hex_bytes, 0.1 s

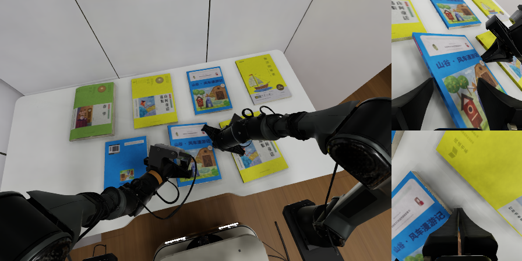R 73 651 228, -27 95 14, 83 31 -47, 0. L -57 607 171, 43 62 65, 90 -29 -32, 70. Camera 664, 0 92 40, 100 0 0

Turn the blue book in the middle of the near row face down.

80E80E7FB800800800FFC8427E27E578584860E4D5
